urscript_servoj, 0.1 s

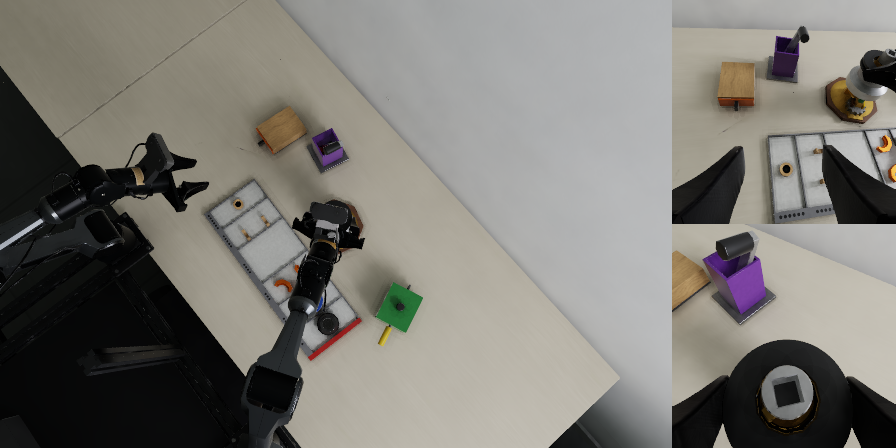R joints 35 117 -81 1 14 -3, 445 9 131, 57 40 -72, 57 -82 0, 80. L joints -2 48 -32 -21 32 15, 250 253 235, 75 -21 -63, -13 -98 17, 57. Camera 278 -204 1387, 12 16 -98, 79 -61 0
servoj([0.6036, 2.0484, -1.4193, 0.0225, 0.2366, -0.0472]) # right
rq_move(51) # right
servoj([-0.0372, 0.8353, -0.5594, -0.3748, 0.5540, 0.2704]) # left
rq_move(110) # left

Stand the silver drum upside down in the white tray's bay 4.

servoj([0.6032, 1.9673, -1.5032, 0.0206, 0.3810, -0.0503]) # right
rq_move(78) # right
servoj([-0.1597, 0.8854, -0.5499, -0.2560, 0.4012, -0.0323]) # left
rq_move(102) # left
